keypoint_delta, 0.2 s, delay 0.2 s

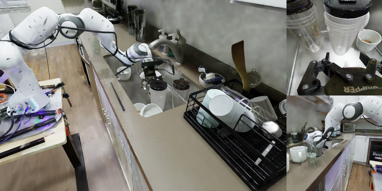R 69 593 774, 20 54 -82, -97 3 -22, 87. Camera 499, 0 62 78, 100 0 0

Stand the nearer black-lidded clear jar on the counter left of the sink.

R502504499500506501491501501
